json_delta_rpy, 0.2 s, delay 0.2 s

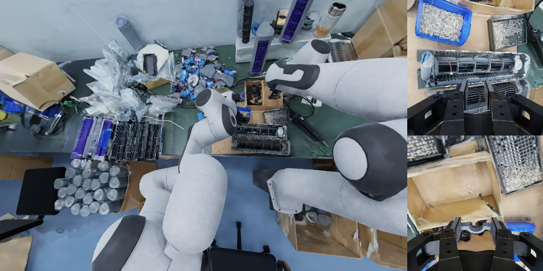R 467 -185 144, 3 23 -97, -97 23 3, 38. L 288 -25 193, 1 -45 -89, -2 -89 45, 23. Camera 47 31 939, 22 18 -96, 4 -98 -17

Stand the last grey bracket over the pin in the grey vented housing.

{"right": {"position": {"x": -16.8, "y": 6.2, "z": 5.7}, "rotation": {"roll": 4.0, "pitch": -0.6, "yaw": 1.4}, "grip": 0.00}, "left": {"position": {"x": 7.2, "y": -3.8, "z": 7.1}, "rotation": {"roll": -1.9, "pitch": 0.1, "yaw": 0.0}, "grip": 0.26}}
